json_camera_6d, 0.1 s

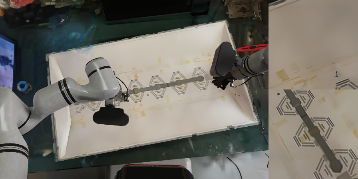R 297 -34 817, -15 16 98, 34 -92 20, 9. L -57 35 830, 6 19 98, -98 -15 9, 13. Camera 867, -5 -24 -97
{"right": {"position": [0.297, -0.034, 0.817], "rotation": [-0.929, -0.360, -0.080, 0.339, -0.919, 0.202], "gripper": 0.009}, "left": {"position": [-0.057, 0.035, 0.830], "rotation": [-0.165, 0.970, -0.179, -0.984, -0.150, 0.093], "gripper": 0.013}}

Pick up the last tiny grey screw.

{"right": {"position": [0.298, -0.034, 0.817], "rotation": [-0.929, -0.361, -0.081, 0.339, -0.919, 0.201], "gripper": 0.008}, "left": {"position": [-0.060, 0.041, 0.830], "rotation": [-0.157, 0.971, -0.181, -0.986, -0.144, 0.083], "gripper": 0.013}}
